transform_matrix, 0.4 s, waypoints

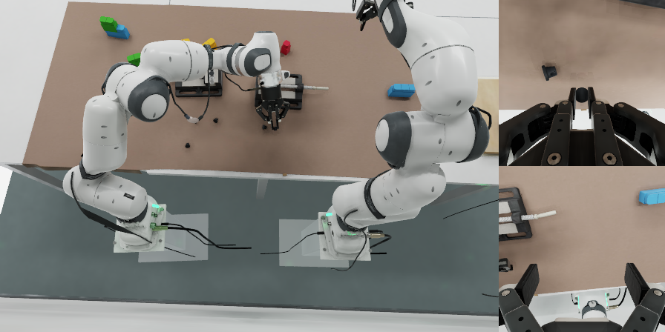R 527 -406 353, -8 -1 -100, -12 -99 2, 88. L 331 -116 41, -65 -17 -74, 19 -98 6, 18. Camera -206 -27 1177, 31 0 -95, 4 -100 1
right matrix: 0.990 -0.116 -0.079 0.527 -0.117 -0.993 -0.012 -0.406 -0.077 0.022 -0.997 0.353; gripper: 0.088
left matrix: 0.737 0.189 -0.649 0.331 0.098 -0.980 -0.174 -0.116 -0.669 0.064 -0.740 0.041; gripper: 0.018

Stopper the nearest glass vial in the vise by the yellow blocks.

left matrix: 0.694 -0.358 -0.624 0.376 -0.553 -0.820 -0.144 -0.056 -0.461 0.446 -0.768 0.109; gripper: 0.000
